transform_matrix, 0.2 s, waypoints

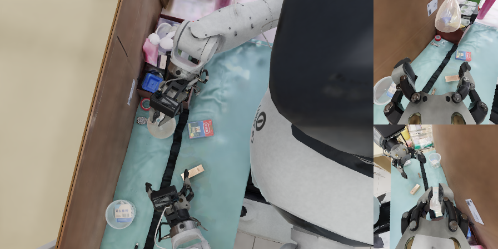R 347 -2 253, 23 85 -47, 97 -26 1, 14. L 291 140 169, 52 -76 -38, -83 -56 0, 107. Camera 233 123 1148, 4 -15 -99, -97 -24 0
right matrix: 0.117 0.965 0.233 0.347 0.460 -0.261 0.849 -0.002 0.880 0.008 -0.474 0.253; gripper: 0.014
left matrix: 0.211 -0.827 0.521 0.291 -0.317 -0.562 -0.764 0.140 0.925 -0.004 -0.380 0.169; gripper: 0.107

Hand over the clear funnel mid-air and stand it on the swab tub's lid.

right matrix: 0.119 0.966 0.228 0.342 0.457 -0.258 0.851 0.031 0.881 0.003 -0.473 0.241; gripper: 0.007
left matrix: 0.205 -0.822 0.531 0.292 -0.291 -0.569 -0.769 0.136 0.934 0.003 -0.356 0.166; gripper: 0.108
